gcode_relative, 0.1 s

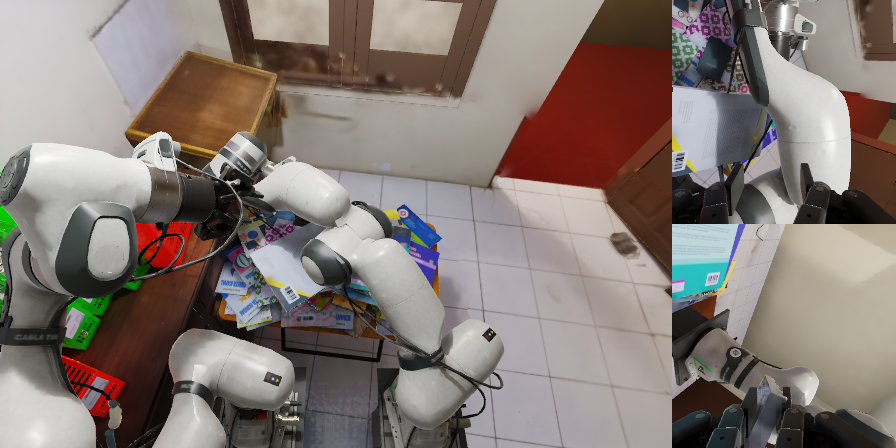R 391 36 322, -56 -81 -19, 34 -43 84, 25. L 247 178 585, 44 -52 -73, 59 -45 67, 52. Camera -151 20 1129, 56 0 -83, 1 -100 1

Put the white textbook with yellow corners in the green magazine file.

T1 G91 G1 X-3.2 Y-1.3 Z-5.4 A1.4 B2.3 C-1.6 S0.1
T2 G91 G1 X2.7 Y2.5 Z-4.4 A0.1 B-0.1 C-1.7 S51.6
